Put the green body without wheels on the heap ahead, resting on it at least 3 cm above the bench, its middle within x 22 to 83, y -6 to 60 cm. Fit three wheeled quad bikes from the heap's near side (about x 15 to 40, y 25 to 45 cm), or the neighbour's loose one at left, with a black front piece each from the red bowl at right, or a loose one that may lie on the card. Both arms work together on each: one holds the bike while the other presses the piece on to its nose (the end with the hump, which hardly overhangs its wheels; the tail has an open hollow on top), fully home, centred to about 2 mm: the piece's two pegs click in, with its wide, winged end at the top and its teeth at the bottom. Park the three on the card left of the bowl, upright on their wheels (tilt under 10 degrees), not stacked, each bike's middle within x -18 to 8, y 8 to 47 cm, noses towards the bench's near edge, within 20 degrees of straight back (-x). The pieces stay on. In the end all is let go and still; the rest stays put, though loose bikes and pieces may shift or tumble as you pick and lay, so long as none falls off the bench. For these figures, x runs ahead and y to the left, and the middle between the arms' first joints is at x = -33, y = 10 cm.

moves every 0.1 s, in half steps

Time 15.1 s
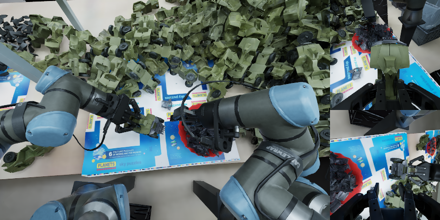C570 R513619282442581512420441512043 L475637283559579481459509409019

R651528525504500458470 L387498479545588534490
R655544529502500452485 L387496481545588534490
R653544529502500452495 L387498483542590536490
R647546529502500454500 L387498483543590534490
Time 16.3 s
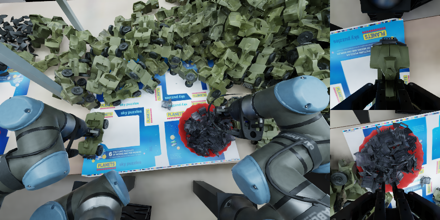C570 R555639291484598514402483511020 L423651275500600501400500508019

L482526495
hold
hold
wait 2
R498518502 L500518500
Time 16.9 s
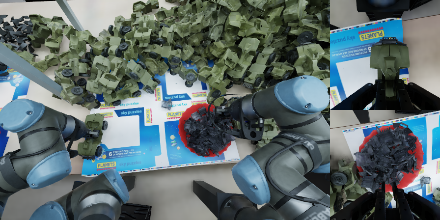C570 R555639291484598514402483511020 L421653275500600500400500508019

R496534504502498500500 L500538498500498502490
R496544506 L500546498
R496538504 L500538498
R496532504 L500520500500500500523
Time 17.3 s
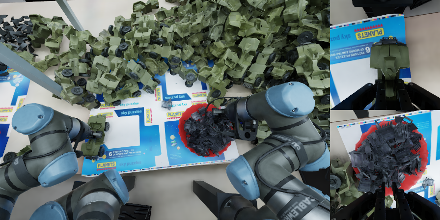C570 R554646292484598515402483510020 L421660275499600500400499507019

R496532504 L502510500500500500523
R498520502500500498480 L502480500500500500523
R500512500500500498480 L502458500500500500515
R500502498500500500481 L500414500
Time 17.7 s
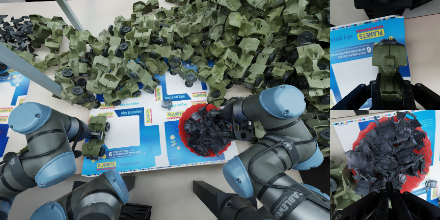C570 R554649293485598515402483510002 L422655275499600500400499507042

R500502500 L500388500
R500464500 L505386518504480498500
R500430500 L511406533506460498500
R492406500504494496500 L519444561510426494500
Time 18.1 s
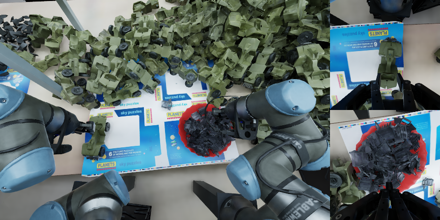C570 R554641292485598515402483510002 L423637278499600503400500491042

R484410499506488494498 L525466575510408494500
R452442490519462479498 L528484587512394493500
R425468487527440467498 L528484587512394493500
R397494479538420456498 L526484587512394495500
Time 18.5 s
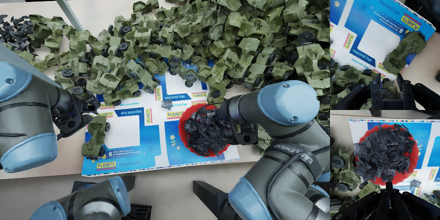C570 R544632291494597524401498483002 L427633293499599510426507433042

R393496479538416454498 L526484587512394495500
R389500477540412454498 L526484587512396495500
R389500479540412454498 L524484587514394493500
R389502479540414454498 L526484587514394493500
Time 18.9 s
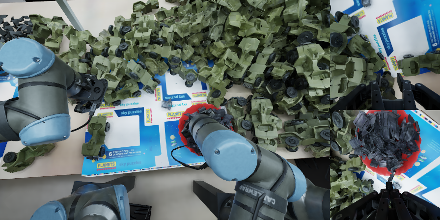C570 R524631287502588548429535439002 L432630309494598516484515403042

R389500477540414452498 L526484585514394495500
R395516479538418456498 L526484585512394495500
R401530480536422458498 L526484587512394495500
R413558482530434463498 L526484587512394493500
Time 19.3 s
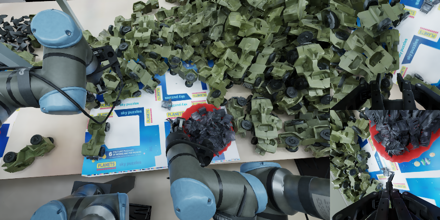C570 R505635283495574567478565427002 L437627325486597518549523416042

R421574482528440465498 L526486585512396493500
R433596487525448471498 L524490583512400493500
R437604487523450471498 L526496581512406495500
R462570492515470483498 L525526575508438496500
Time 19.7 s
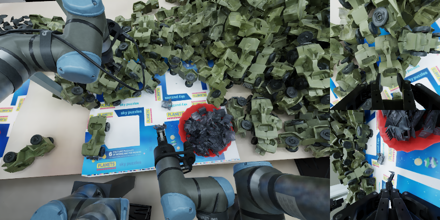C570 R492651281485565575514576437002 L441625340480597515589525461042

R484530495506488492498 L523552569504466498500
L512546543500492500500
L507518520
L500500500
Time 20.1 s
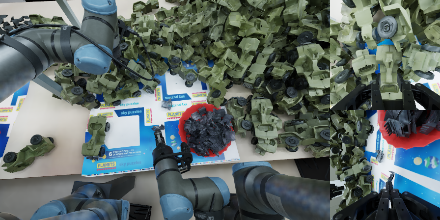C570 R492652280484564575517577438002 L444631347479597514592525469042

hold
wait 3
R500512500 L496524504500500500493
R500526500 L492548506500500500493
R500536500 L490558508498500500493
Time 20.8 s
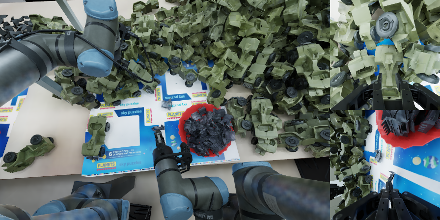C570 R491654280483564575517577438001 L443635347479597514592525469036

R500536500 L492546506
R500524500500500498522 L494536506
R502512500500500498522 L494534504
R505508484500500498521 L496524502500500500465
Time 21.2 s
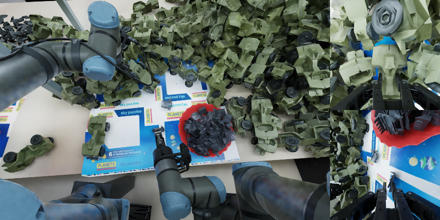C570 R492659280484564575517577438019 L442643349478597513592525469035

R507516470500500500509 L498512500500500500465
R508520458 L500502500500500500466
R510522458 L500500500500500500481
R508490466 L499496480487490479481
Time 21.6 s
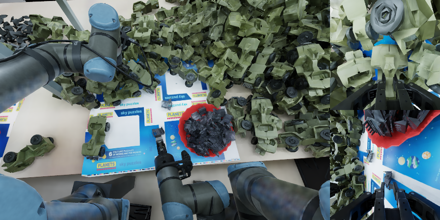C570 R493662273484564575517577438023 L441643348479597513592524469019

R505458476 L500490462476478461481
R500460500475534513540 L498480446470470449490
R495490518451570524540 L500472452476470453490
R495510530432598533540 L494450452501484480490
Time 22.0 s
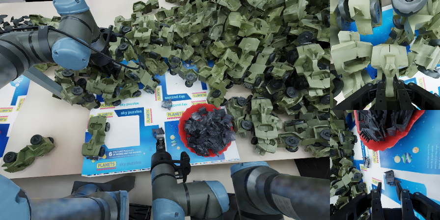C570 R493658273496576564492564424044 L441640340506600496598493483019

R495510530433598531530 L492430452524494505490
R497510528435598531518 L500406454533518518490
R495510530435598531505 L508398460528530509490
R495512528435598531500 L516428459510566504490
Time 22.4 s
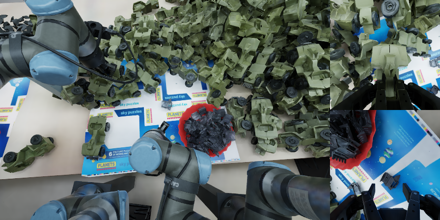C570 R492659278507597525435523428068 L441624332501599512596502471019

R491510528433598531500 L516466449500588506490
R495508518457562520500 L520500449492608508490
R498502508482528509500 L524506451492606508490
L528512455492606508490
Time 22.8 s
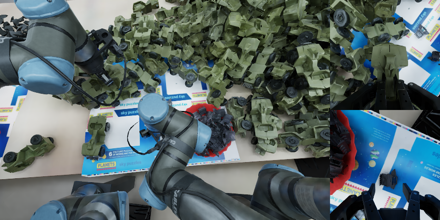C570 R492661281500600500412500452068 L444623324503600508566504425019

L528514457492606508490
L528514457492608508490
L528514457490606510490
L517510471494568506490
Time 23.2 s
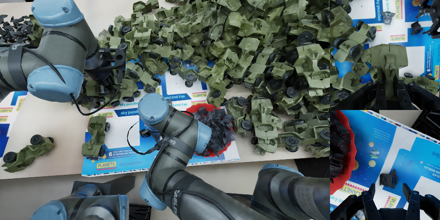C570 R492660281500600500412500453068 L450625315500600500498500400019

L509504488498528502490
hold
hold
hold
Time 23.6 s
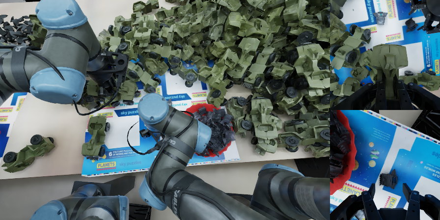C570 R492660281500600500412500453068 L450626315500600500492500400019

hold
R498522498500504500500
R498542498500510500500
R498550498500508498500
R500540498
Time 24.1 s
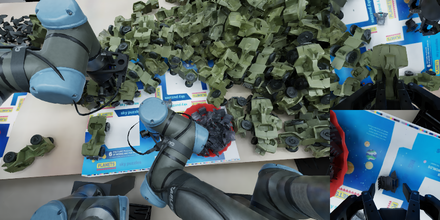C570 R491666281500600500410500456068 L450626315500600500492500400019

R500532498
R502532498
R502520500500502500493
R502510500500502500493
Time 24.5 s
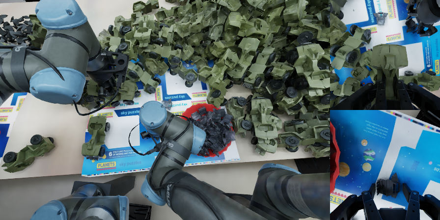C570 R491671281500600500410500457064 L450626315500600500492500400019

R500502500500500500460
R500502500500500500460
R500502500500500500460
R502500500500500500460
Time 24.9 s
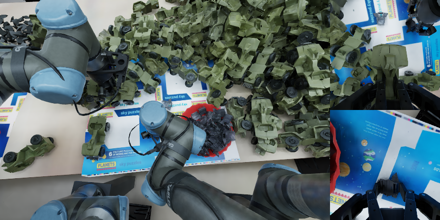C570 R491671281500600500410500457054 L450626315500600500492500400019

R500500500500500500460
R502500500500500500460
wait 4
R500498500
hold
R502464500
R502430500500502502490
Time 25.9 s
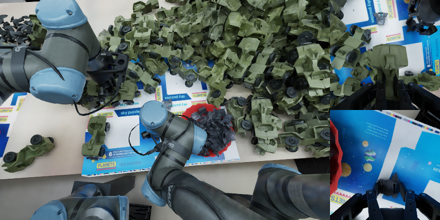C570 R492667281500600500410500457054 L450626315500600500492500400019

R518396501497516520490 L527490467494504462490
R534392500494528538490 L557480432488506421490
R558388499491544558490 L578472409483508393490
R566386499491552566490 L580474411483508395490
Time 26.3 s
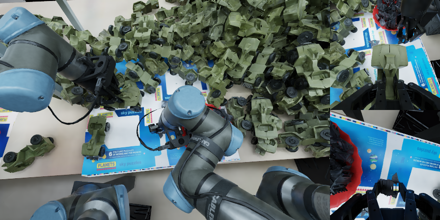C570 R499648281475597499406476475054 L460623303545589491487497401019

R574384499489558570490 L576490421486508411490
R572382499491556570490 L573504427487506423490
R546394502491546558490 L573534441492504452490
R518406503494536546490 L570552449495502470490
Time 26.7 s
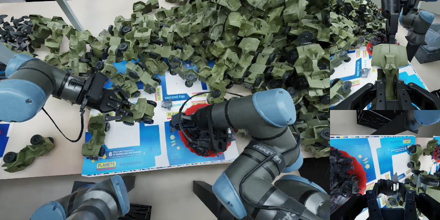C570 R509628281440579508421439507054 L474625290578561484482496402019

R470428505495518524490 L570574457498500490490
R442442503499508512490 L570582461
R448468504 L545556478
R476488501 L520524491
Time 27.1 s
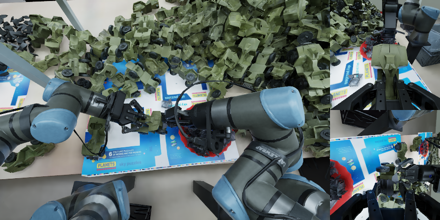C570 R502618282434574511427433512054 L484636284579558483482497402019

hold
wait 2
R494510502
R490522502
R486526501
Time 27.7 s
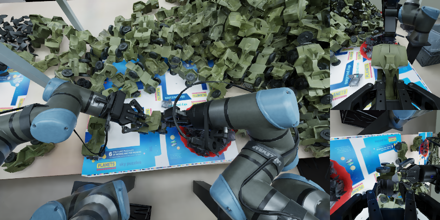C570 R501620282434574511427433512054 L484636284579558483482496402019

R486522499
R484518501
R484518501
R488512501
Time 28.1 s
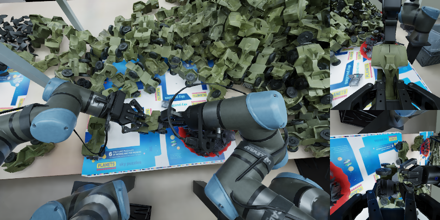C570 R498623282434574511427433512054 L484637285579559483482496402019

R494506500
hold
hold
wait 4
R498502498500500500515
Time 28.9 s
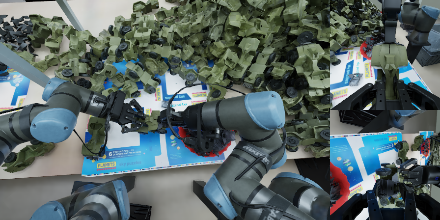C570 R498624283434574511427433512053 L484637285579559483482496402019

R498502498500500500515
R516482495500500500515
R536462492498500500509
R556454491508474494460 L476500489516532511490
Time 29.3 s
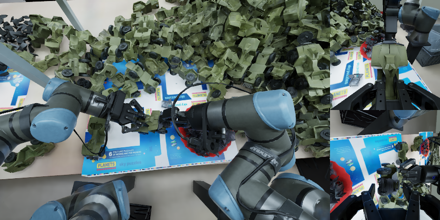C570 R502620281434575510426433511067 L484636284579559483481497402019

R563464489516448491460 L453498480529564523490
R558488491527414485460 L433498475541588532490
R552504490529402483470 L433500475541586532490
R546518494533390481485 L433500477543586532490
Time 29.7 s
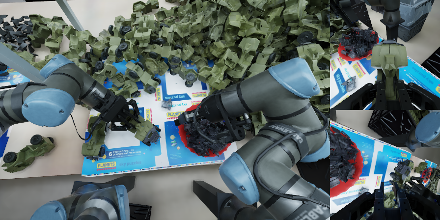C570 R512618280441580490427442463023 L473636280553577465435510424019

R548520492533390481494 L433500477543586532490
R548522492533390481500 L433498481543586532490
R548520494533392481500 L433498481541586532490
R548520494533392481500 L435502481539582530490
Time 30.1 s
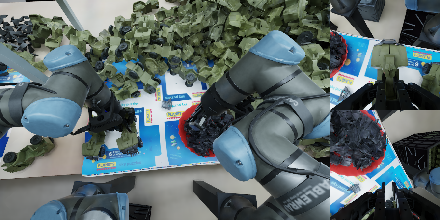C570 R521622278465590475466463414020 L461636277517594469404508472019

R548520496533392481500 L437510479537576530490
R548522494533392481500 L443534481527554521490
R548520496533392481500 L447554484519538515490
R546522496533396481500 L453580484508516506490
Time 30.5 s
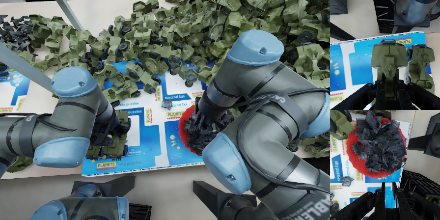C570 R530626278492598480527483405020 L451643273496598483400497505019

R544524496531400481500 L455590484502508502490
R532550493521432487500 L472562491
R520570493510462492500 L486528495
R508558494502490498500
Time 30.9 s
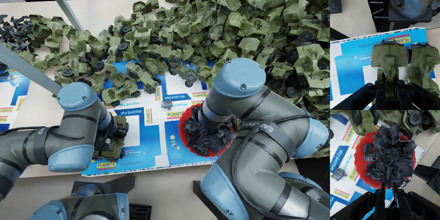C570 R535635277505600492561490421020 L446652272496598483400497507019

R502524498
hold
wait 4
R500518498 L502518500502500502490
R502536498 L502536502504502502490
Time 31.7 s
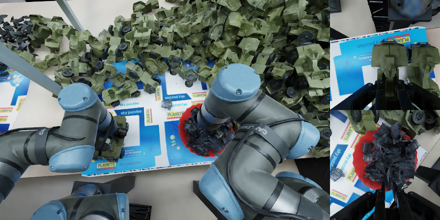C570 R535638277505600492562490422020 L446654272495599484400496507019

R502544498 L502542500
R502538498500502502500 L500536500
R502532496 L500520500500500500523
R504532496 L500510500500500500523
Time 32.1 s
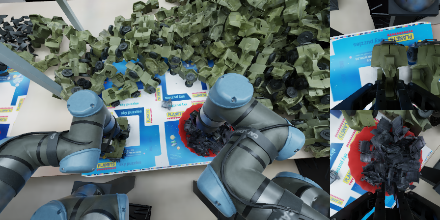C570 R535644276505600492561491421020 L446660272495599485400496508019

R502520498498500498480 L500480500500500500523
R502510498498500498480 L500458500500500500515
R500502500500500500482 L500416500
R500500500 L502392502
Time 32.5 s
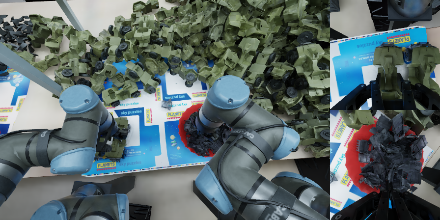C570 R535646276505599491561490421003 L446650272495599484400496508042

R500464500 L501392518502482500500
R502428498 L501410532502464502500
R492406500504500500497 L501454560504432504500
R486412501508500502497 L503482578506412504500
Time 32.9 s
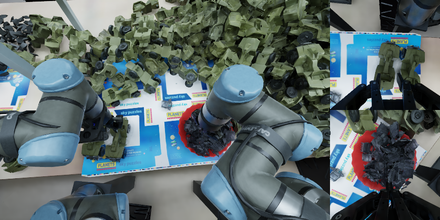C570 R535635276505600492561491421003 L446636279497599485402494480042

R436448505536502510497 L502508592508398506500
R395476509559506519497 L502506594508396506500
R358504508579506524497 L502506594508396506500
R355506510581508524498 L504506594508396504500
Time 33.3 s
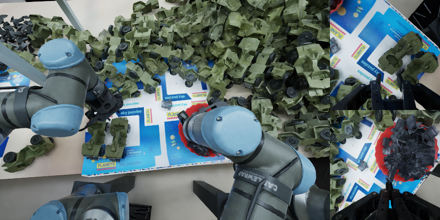C570 R520630277496597522559520422003 L446638294501599489429493430042

R364522506575506521498 L502506594508396504500
R376534506567506521498 L502508594508396506500
R406566506551504516498 L502506594508396506500
R426586505542504512498 L502508594508398506500
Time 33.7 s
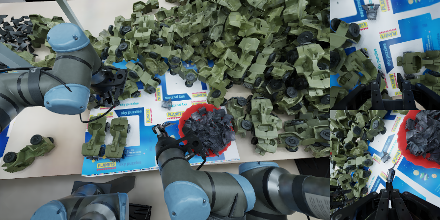C570 R495638279485575564550561439002 L447639312502600496495496400042

R446606504532502507498 L500510592508404504500
R450610502530502507498 L500516590506410506500
R472574501518502505498 L500538582504440504500
R490532500508502502498 L503556576502468502500
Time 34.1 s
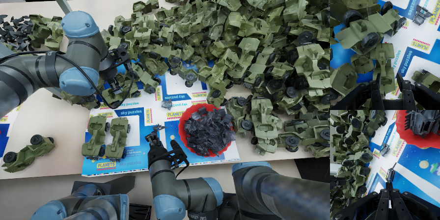C570 R487654279484564575547572449002 L447644328500600500543500410042

L502546544500492500500
L501518520
hold
hold
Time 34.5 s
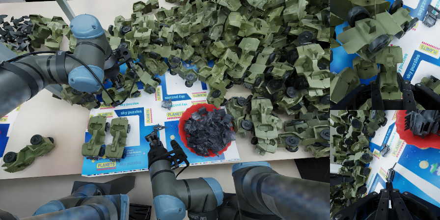C570 R487654279484564575546572449002 L447648332500600500545500411042

hold
R500510500 L498524496
R502522500 L494550492
R502532500 L494560492
R502534498 L496550496
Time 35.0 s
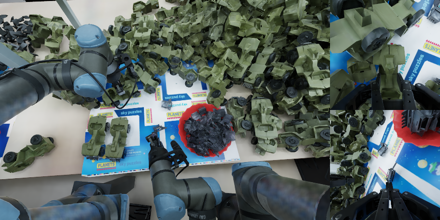C570 R487658279484564575546572449002 L446655331500600500545500411042

R500522500500500500522 L500538498
R500510500500500500522 L500536498
R505506486500500500521 L500522500500500500460
R507510468500500498509 L500512500500500500460
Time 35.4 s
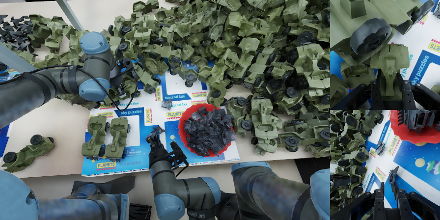C570 R488660278484564575546572448024 L446660331500600500545500411033

R510512456 L500502498500500500460
R510510456 L500502498500500500475
R507484468 L505490482494508506481
R505456478 L508478466487514513481
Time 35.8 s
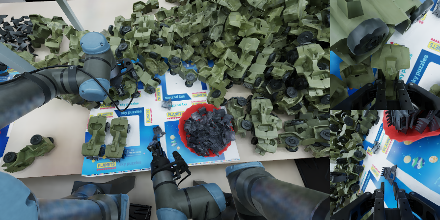C570 R489660271484564575547572449024 L446660330498600498543499410019

R506462506466498494540 L512460456485516517481
R511492527435496487540 L514452461489514516490
R514514545411496480540 L520434465498508508490
R514516543411496478529 L523424467504506502490
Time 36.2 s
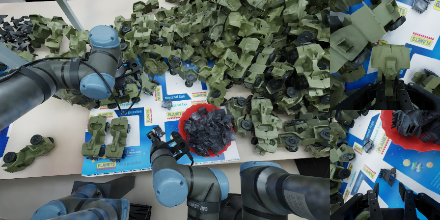C570 R491658275490589544553542427057 L449650322489599493536498407019

R514514545411498478517 L519406469508516494490
R514514543411498480505 L515402469507530488490
R509508528445498488500 L505398468505562482490
R503504512476498495500 L497398468503584482490
